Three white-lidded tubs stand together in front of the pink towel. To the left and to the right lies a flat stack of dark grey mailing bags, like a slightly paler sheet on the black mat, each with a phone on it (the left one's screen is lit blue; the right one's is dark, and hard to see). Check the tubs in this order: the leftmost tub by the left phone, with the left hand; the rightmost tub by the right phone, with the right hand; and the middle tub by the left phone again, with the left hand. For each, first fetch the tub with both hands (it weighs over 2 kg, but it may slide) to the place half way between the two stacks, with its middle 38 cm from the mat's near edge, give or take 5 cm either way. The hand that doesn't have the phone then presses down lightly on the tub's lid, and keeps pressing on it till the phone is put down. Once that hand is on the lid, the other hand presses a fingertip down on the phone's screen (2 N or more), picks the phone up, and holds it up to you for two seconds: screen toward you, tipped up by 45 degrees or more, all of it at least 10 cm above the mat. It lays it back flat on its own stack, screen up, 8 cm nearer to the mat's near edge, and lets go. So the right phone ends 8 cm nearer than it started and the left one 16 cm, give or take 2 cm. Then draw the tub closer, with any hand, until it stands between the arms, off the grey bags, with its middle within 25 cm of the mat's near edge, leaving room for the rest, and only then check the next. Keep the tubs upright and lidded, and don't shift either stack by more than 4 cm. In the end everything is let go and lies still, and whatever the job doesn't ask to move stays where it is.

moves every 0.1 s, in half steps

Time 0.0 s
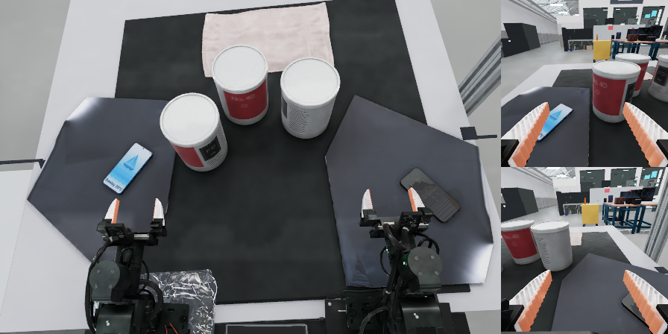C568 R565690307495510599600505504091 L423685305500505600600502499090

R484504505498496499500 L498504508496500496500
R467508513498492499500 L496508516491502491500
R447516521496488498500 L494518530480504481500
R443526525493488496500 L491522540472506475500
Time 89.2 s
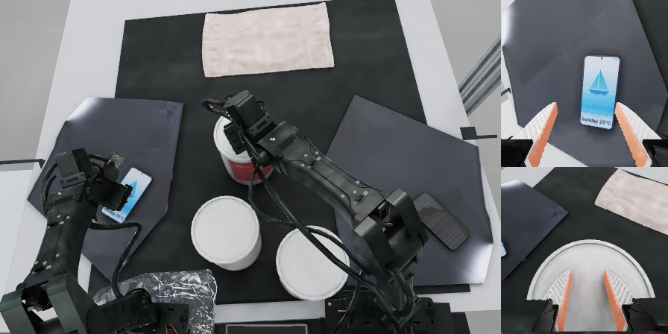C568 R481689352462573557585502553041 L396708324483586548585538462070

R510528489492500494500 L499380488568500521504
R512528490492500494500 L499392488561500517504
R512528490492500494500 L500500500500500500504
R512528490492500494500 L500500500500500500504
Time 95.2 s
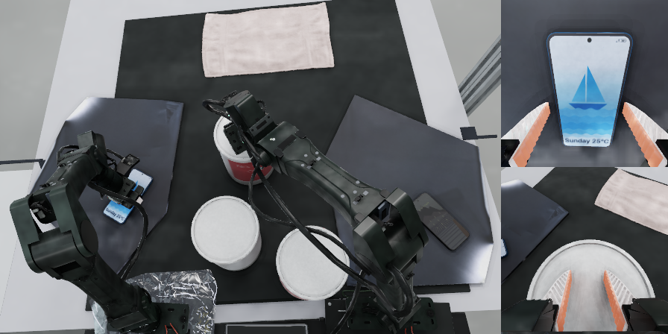C568 R481689352462573557585502553041 L395735325498600499587501451090

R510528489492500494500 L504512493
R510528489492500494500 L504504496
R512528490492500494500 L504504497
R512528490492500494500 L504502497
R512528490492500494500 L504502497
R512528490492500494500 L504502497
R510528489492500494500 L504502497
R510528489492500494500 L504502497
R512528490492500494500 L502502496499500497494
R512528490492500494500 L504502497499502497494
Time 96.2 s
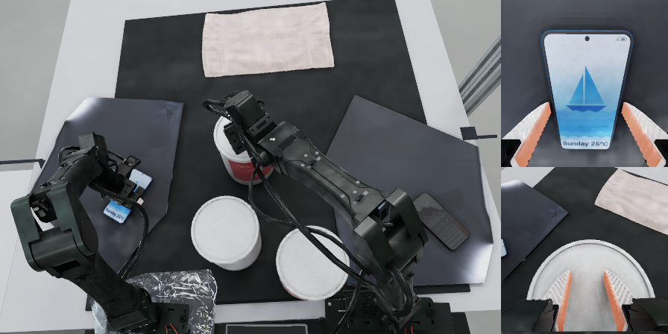C568 R481689352462573557585502553041 L395736324499600499587500451088

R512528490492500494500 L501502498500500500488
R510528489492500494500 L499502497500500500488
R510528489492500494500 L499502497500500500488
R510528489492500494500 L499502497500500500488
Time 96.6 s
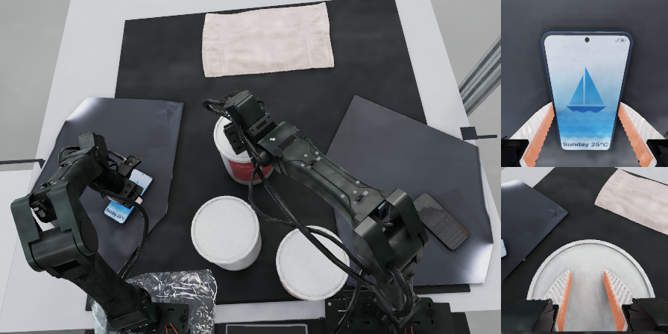C568 R481689352462573557585502553041 L396736324500600499587500451077

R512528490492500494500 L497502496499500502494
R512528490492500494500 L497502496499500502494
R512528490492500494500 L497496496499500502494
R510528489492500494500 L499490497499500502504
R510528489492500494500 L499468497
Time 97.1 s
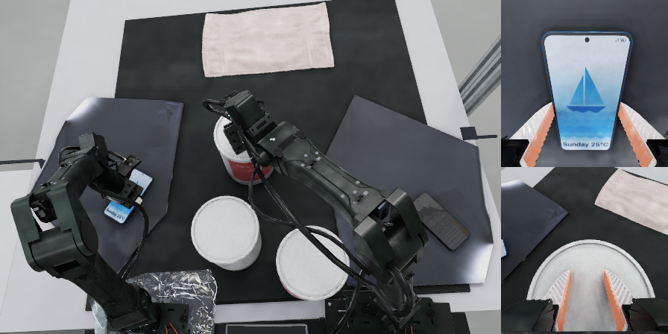C568 R481689352462573557585502553041 L396736324500600499587500451077

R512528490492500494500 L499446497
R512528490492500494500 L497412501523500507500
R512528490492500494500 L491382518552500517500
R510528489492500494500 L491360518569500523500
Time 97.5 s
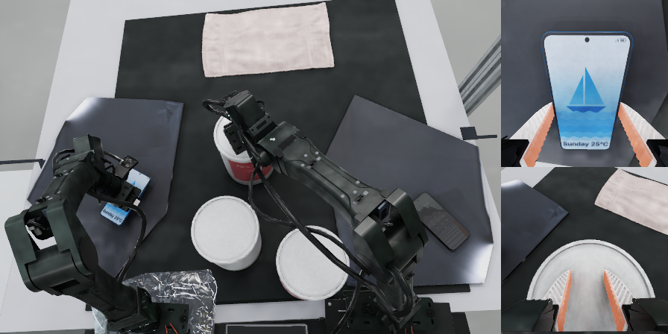C568 R481689352462573557585502553041 L396726322496599510587509452077

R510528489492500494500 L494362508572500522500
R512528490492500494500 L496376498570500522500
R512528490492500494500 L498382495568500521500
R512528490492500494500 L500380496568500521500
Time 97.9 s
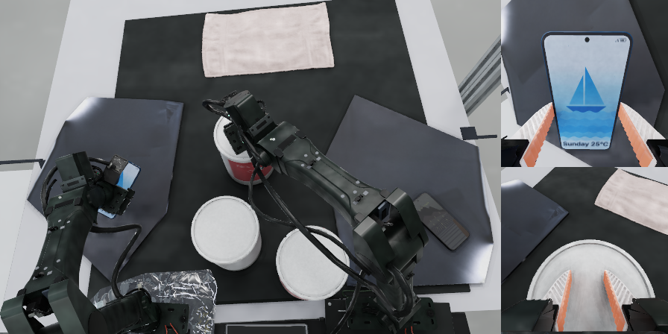C568 R481689352462573557585502553041 L397708322484586548584538460077

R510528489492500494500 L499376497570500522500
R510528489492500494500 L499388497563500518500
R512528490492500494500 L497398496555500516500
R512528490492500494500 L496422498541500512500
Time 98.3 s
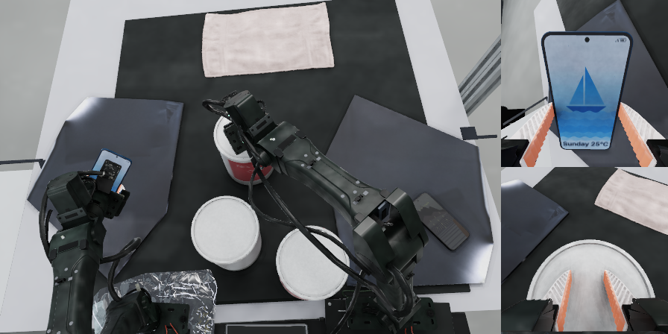C568 R481689352462573557585502553041 L397694322477566571579556474077

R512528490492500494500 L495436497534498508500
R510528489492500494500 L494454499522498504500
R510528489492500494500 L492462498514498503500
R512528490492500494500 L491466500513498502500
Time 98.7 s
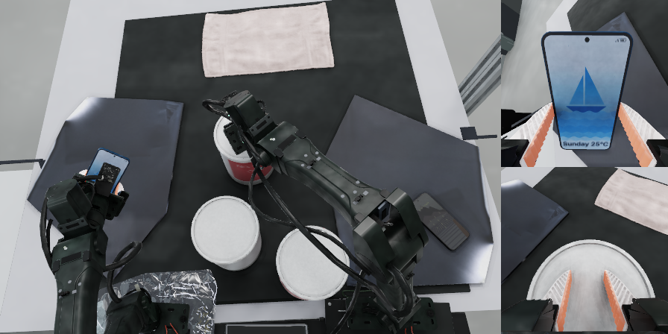C568 R481689352462573557585502553041 L398690321475558577577560479077

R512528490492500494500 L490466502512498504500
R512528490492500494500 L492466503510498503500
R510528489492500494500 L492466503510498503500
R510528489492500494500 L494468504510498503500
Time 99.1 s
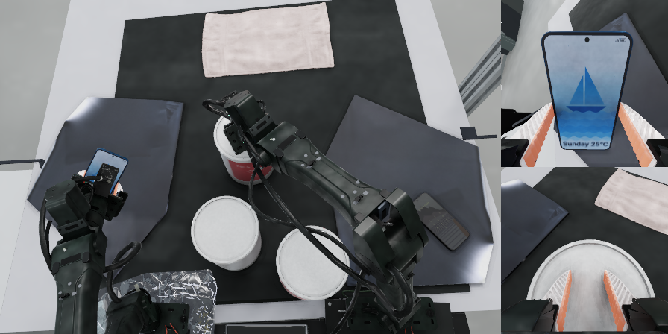C568 R481689352462573557585502553041 L397689321475557578577561481077

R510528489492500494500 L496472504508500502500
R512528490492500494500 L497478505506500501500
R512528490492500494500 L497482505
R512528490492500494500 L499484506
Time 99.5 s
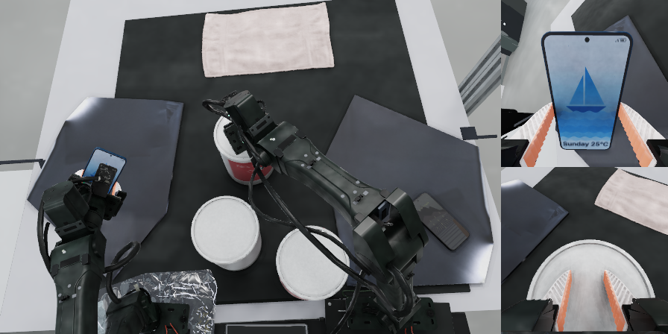C568 R481689352462573557585502553041 L397688321475556579577561482077

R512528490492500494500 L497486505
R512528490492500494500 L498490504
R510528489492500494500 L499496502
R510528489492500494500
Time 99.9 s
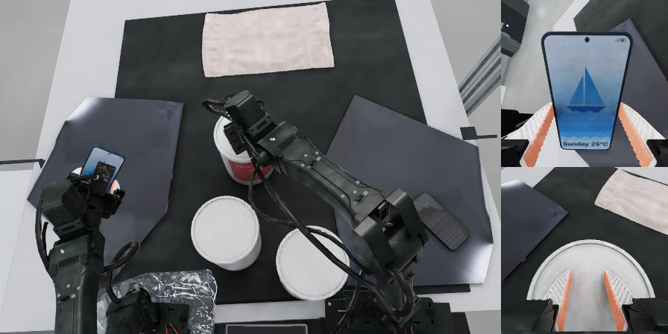C568 R481689352462573557585502553041 L397686321474554580577562483077

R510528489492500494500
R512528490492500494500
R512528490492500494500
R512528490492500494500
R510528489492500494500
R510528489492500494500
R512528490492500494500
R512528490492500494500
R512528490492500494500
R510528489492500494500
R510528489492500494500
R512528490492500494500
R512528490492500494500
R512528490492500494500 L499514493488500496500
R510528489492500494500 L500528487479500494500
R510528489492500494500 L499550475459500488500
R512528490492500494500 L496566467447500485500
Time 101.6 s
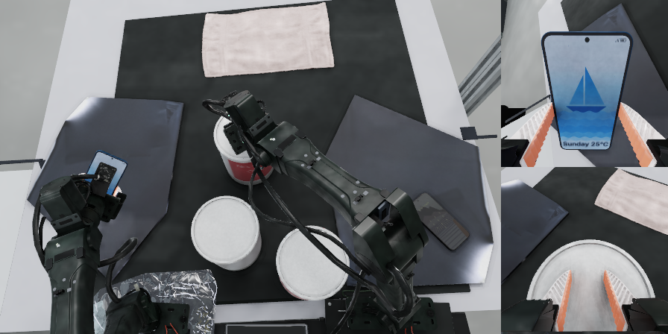C568 R481689352462573557585502553041 L397692318477568569581553474077

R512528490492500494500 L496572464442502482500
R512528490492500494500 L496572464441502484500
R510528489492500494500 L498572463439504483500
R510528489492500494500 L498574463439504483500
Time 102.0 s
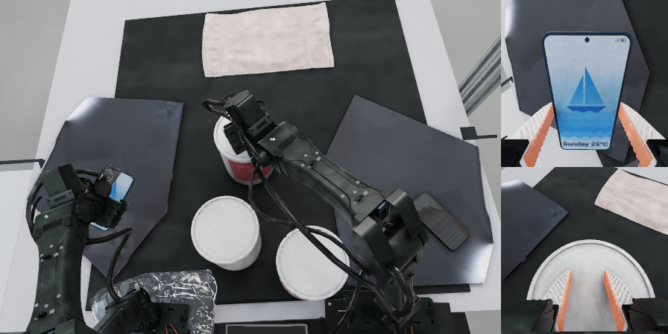C568 R481689352462573557585502553041 L397705312487591540586531459077

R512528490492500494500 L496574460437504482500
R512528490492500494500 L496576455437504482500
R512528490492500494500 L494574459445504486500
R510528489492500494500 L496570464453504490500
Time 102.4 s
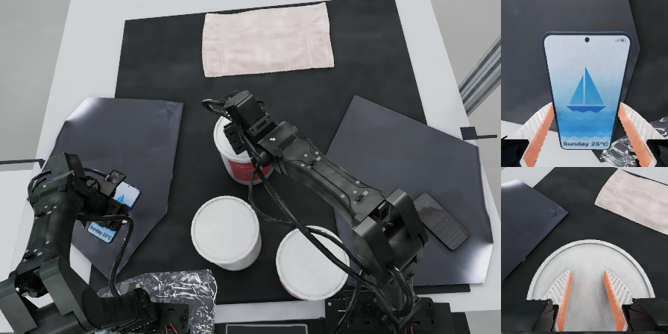C568 R481689352462573557585502553041 L396717308498600510588507452077

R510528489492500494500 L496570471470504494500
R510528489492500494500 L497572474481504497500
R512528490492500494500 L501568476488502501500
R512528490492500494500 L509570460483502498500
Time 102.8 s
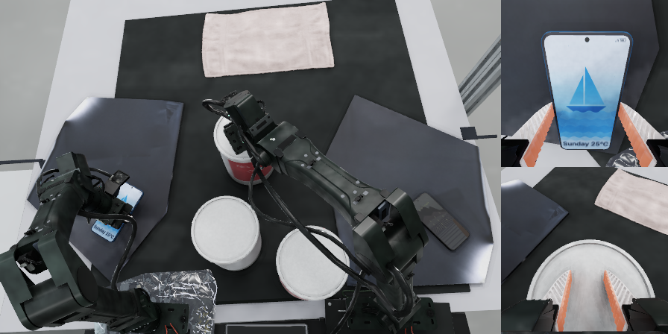C568 R481689352462573557585502553041 L394725310498600507587505452077

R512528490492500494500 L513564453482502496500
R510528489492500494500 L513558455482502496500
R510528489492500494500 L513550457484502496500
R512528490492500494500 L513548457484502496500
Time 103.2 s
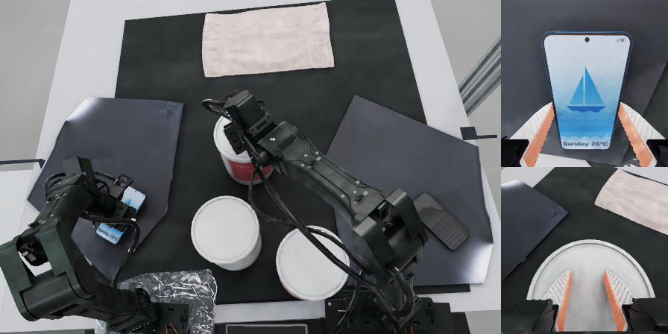C568 R481689352462573557585502553041 L395731309498600506587504452077

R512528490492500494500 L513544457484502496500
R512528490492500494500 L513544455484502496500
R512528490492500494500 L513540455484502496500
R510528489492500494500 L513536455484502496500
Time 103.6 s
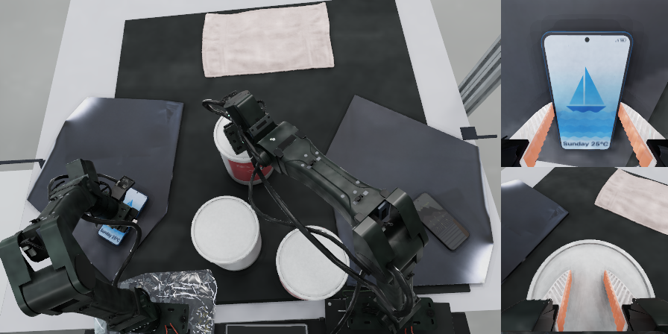C568 R481689352462573557585502553041 L395734309498600506587504452077

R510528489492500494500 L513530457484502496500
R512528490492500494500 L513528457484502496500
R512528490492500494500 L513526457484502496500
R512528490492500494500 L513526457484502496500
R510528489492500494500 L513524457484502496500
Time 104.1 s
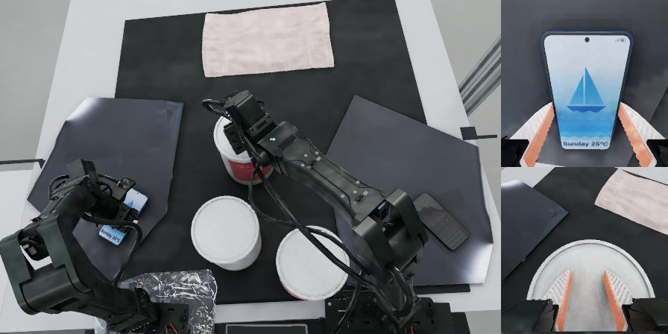C568 R481689352462573557585502553041 L395735309498600505587504452077

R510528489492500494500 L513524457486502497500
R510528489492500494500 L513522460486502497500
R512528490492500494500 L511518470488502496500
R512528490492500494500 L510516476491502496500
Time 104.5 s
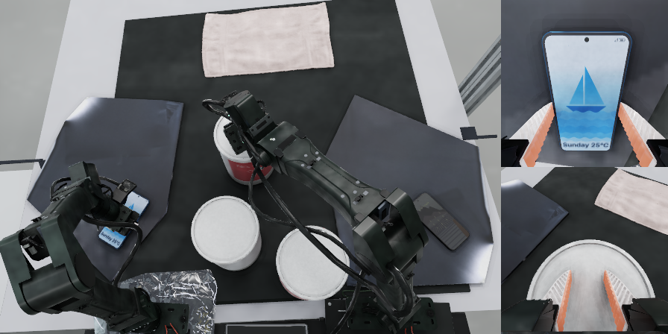C568 R481689352462573557585502553041 L395736307498600503587503451077

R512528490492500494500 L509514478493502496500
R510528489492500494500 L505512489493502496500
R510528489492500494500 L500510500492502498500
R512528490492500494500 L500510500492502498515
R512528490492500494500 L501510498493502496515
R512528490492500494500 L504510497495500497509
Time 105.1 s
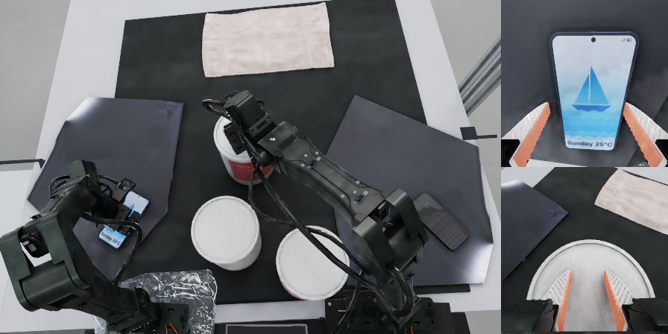C568 R481689352462573557585502553041 L393736308497600502587504451089

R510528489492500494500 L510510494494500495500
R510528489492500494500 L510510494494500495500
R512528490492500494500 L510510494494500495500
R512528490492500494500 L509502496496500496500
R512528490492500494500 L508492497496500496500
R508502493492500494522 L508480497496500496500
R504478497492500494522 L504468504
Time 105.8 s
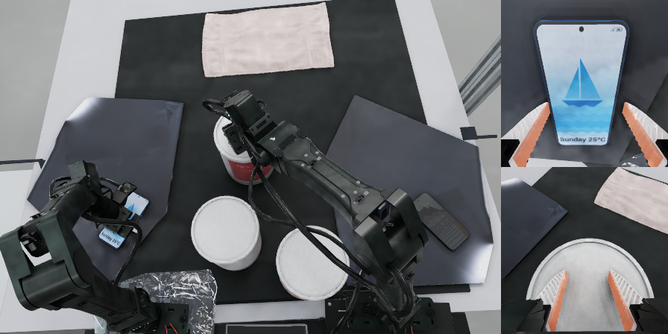C568 R482689352464575556585501553057 L395736304499600496587499451090

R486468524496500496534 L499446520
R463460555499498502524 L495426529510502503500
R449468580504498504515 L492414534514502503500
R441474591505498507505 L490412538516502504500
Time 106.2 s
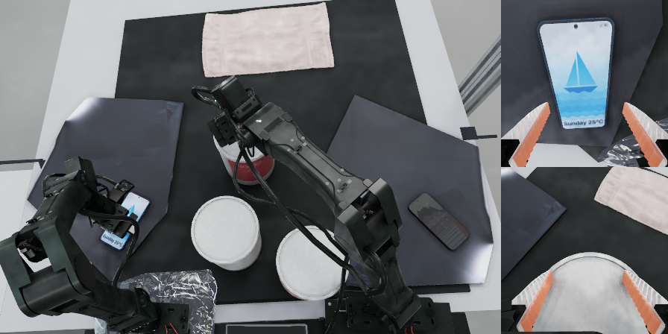C568 R478689357468579552585500553088 L396730303501600493587496451090

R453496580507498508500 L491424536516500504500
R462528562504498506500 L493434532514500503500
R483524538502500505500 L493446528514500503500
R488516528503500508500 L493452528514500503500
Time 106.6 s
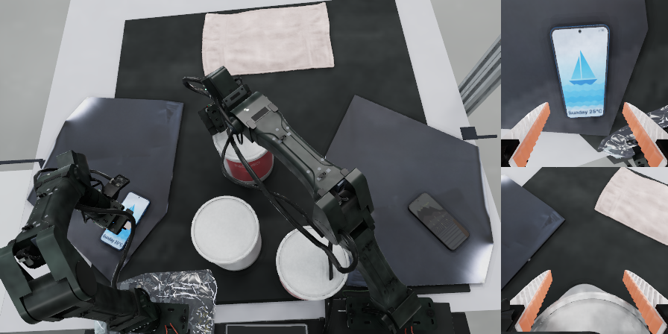C568 R471693368467577554585499553090 L395722304500600493587496451090

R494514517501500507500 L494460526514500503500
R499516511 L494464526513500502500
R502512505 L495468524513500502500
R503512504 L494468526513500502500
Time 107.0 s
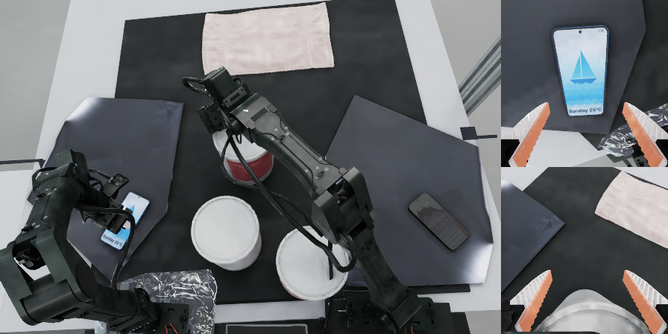C568 R470694369466576556585499553090 L395722304500600494587497451090

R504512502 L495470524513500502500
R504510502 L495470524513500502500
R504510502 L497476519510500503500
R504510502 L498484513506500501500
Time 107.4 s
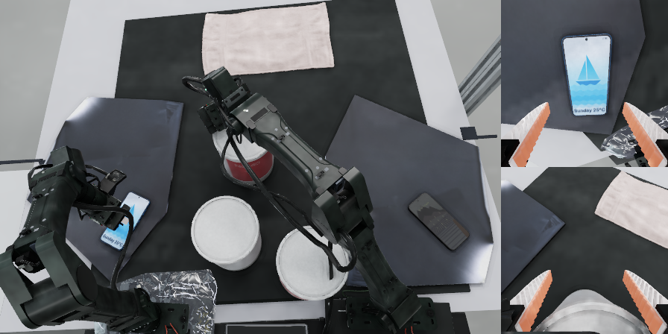C568 R470694369466575556585499553090 L394718307499600498587500450090

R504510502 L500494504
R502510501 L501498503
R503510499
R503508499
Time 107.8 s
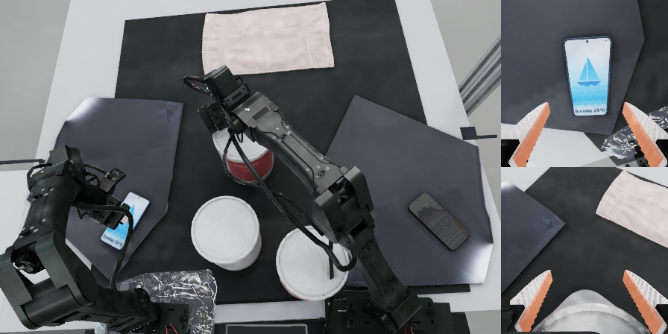C568 R470694370464576555584501554090 L394718308499600499587500450090

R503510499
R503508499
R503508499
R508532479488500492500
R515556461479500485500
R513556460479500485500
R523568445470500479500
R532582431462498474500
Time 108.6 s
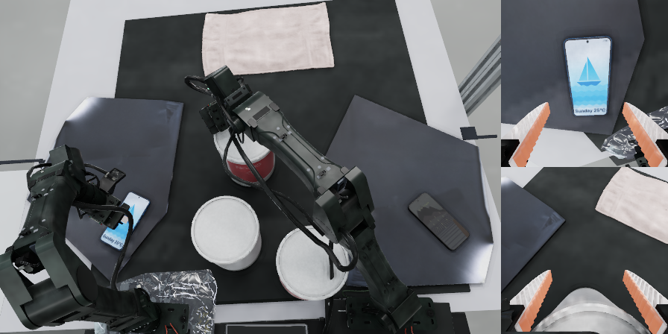C568 R472694368467578552585501553090 L394718308499600499587500450090

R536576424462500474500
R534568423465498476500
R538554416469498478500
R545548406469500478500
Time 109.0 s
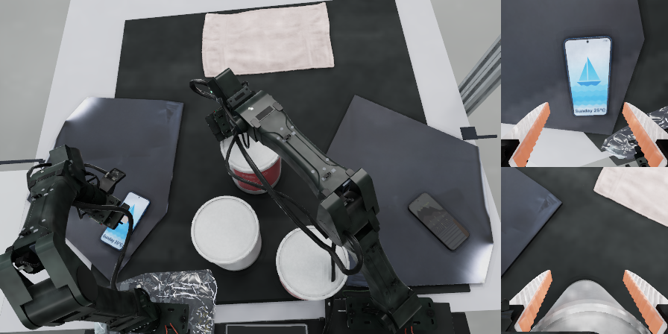C568 R476695362471584546586501552090 L394718308499600499587500450090

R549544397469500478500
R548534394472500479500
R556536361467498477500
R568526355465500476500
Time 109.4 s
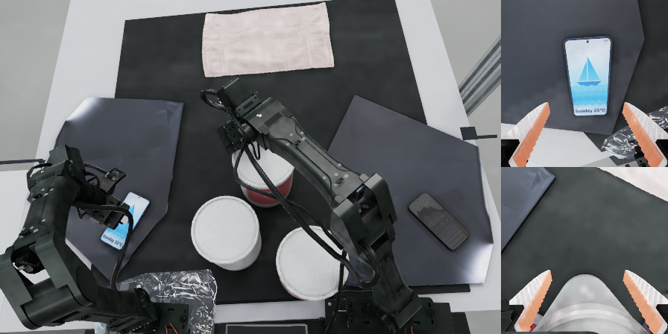C568 R486697350479591537587501548091 L394718308499600499587500450090

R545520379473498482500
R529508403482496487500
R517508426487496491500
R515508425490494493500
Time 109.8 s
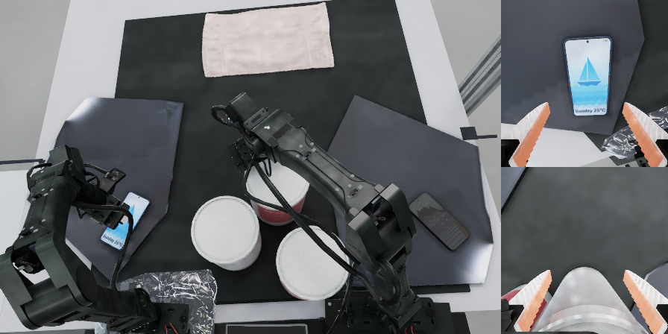C568 R492699339484594530588500547091 L394718308499600499587500450090

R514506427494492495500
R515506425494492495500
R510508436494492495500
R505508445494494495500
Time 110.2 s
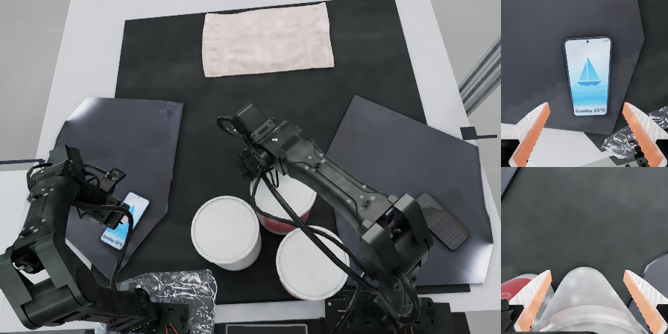C568 R496699333484594530588500547091 L394718308499600499587500450090

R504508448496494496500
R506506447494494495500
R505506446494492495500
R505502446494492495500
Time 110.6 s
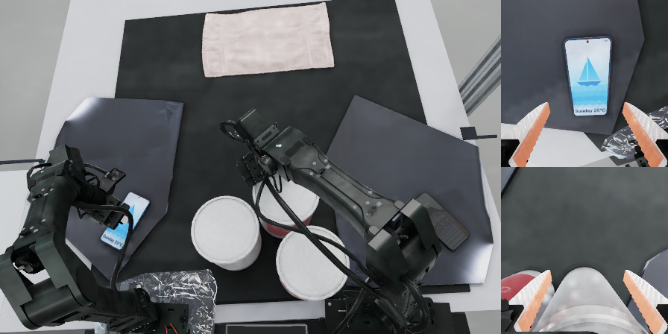C568 R497699330484594530588500547091 L394718308499600499587500450090

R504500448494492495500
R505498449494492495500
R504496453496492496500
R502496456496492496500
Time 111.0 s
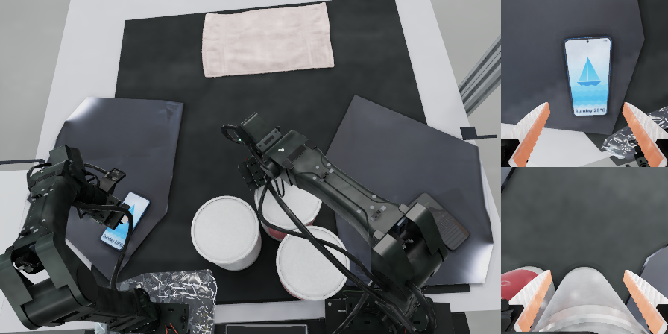C568 R498699328484594530588500547091 L394718308499600499587500450090

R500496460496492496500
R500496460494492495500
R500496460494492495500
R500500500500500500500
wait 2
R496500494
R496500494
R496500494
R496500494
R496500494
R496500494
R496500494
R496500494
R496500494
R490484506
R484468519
